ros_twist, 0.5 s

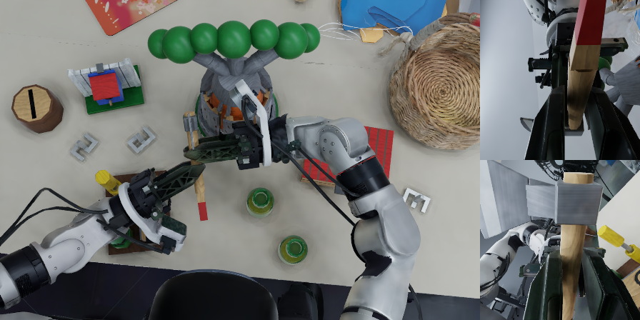R 276 67 208, -21 98 3, 50 13 -85, 14. L 258 56 195, 53 -83 19, 51 13 -85, 14. Camera 96 -14 917, 24 2 -97, 7 -100 0

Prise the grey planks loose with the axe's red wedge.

right_twist: {linear: {x: -0.002, y: -0.001, z: 0.001}, angular: {x: 0.00, y: 0.00, z: 0.01}}
right_gripper: {position: 0.002}
left_twist: {linear: {x: 0.000, y: -0.001, z: 0.003}, angular: {x: -0.01, y: -0.01, z: 0.00}}
left_gripper: {position: 0.033}
